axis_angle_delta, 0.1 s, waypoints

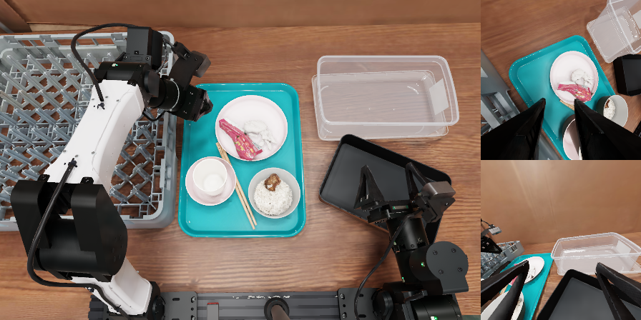R 244 -225 202, 99 10 -1, 10 -97 -21, 88. L 428 133 147, 28 -49 -82, -54 -79 29, 40. Camera 65 39 788, 33 2 -94, -2 -100 -2

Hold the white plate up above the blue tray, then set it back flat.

left position: 4.0 -2.1 -3.0; rotation: -0.12 0.25 -0.96 5.2; gripper: 3.9
